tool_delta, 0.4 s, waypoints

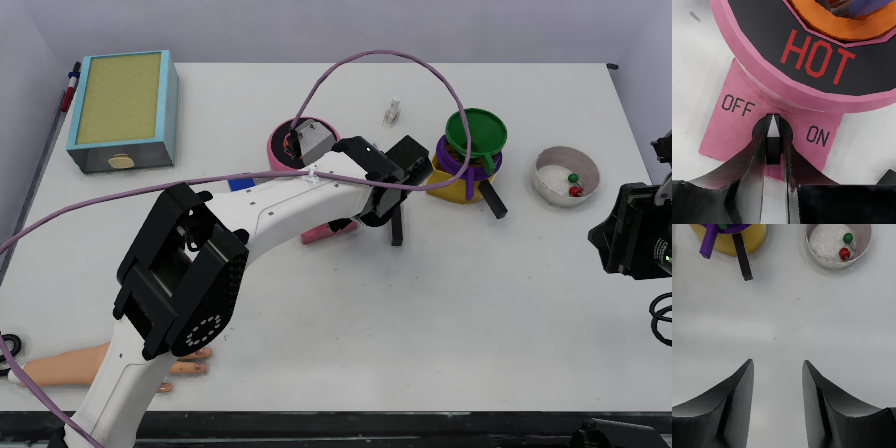R 332 503 286, -7 57 82, 100 0 9, 32. L -16 669 429, -46 66 60, 74 -10 67, 11. Camera 727, 0 86 51, 100 -1 0

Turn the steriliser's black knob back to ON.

R500500500500500500501 L503512500477510526497
